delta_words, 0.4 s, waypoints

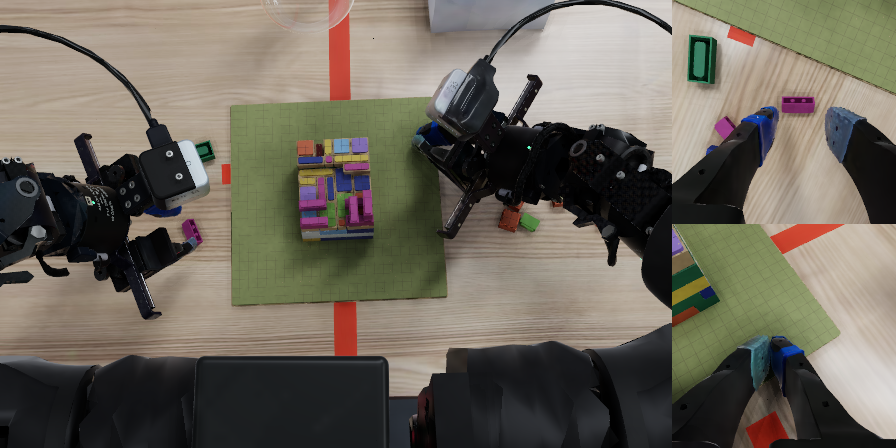R 67 836 335, -68 62 40, 51 0 86, 0. L -149 818 244, 47 86 19, 40 -1 -92, 31. Camera 849, -1 96 29, 100 1 0

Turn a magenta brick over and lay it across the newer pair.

R left 2 up 2 away 1 tipaway 0 L right 5 down 17 away 1 tipaway 0 open 1
